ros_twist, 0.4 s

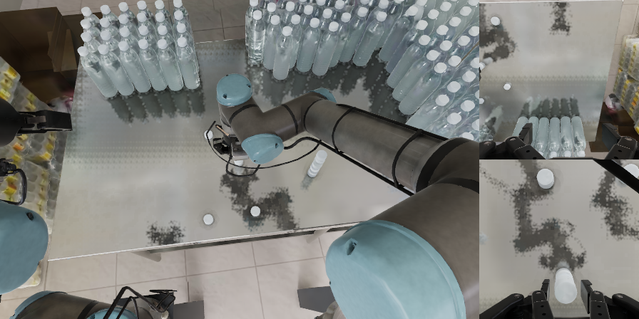R 443 3 69, 0 0 -100, 0 100 0, 43. L 373 363 413, 47 0 -88, 1 100 0, 87. Camera 55 27 866, 42 -3 -91, -11 -99 -2

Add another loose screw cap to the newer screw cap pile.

right_twist: {linear: {x: 0.000, y: -0.002, z: 0.058}, angular: {x: 0.00, y: 0.00, z: 0.00}}
right_gripper: {position: 0.042}
left_twist: {linear: {x: 0.000, y: 0.000, z: 0.000}, angular: {x: 0.00, y: 0.00, z: 0.00}}
left_gripper: {position: 0.087}
